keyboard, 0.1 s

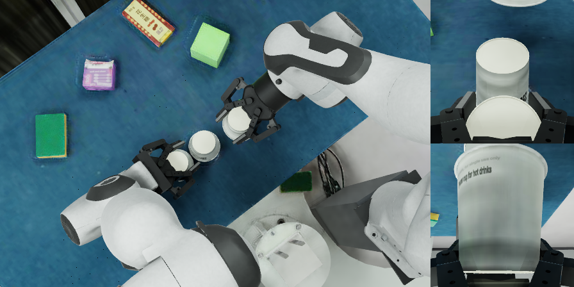R 35 1321 198, -65 57 -50, 61 0 -79, 50. L -61 1422 148, 66 57 49, 60 0 -80, 50. Camera 1482, 0 99 12, 100 0 0

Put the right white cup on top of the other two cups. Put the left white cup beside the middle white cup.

R> a3 f1 s1 x1 L> r1 s1
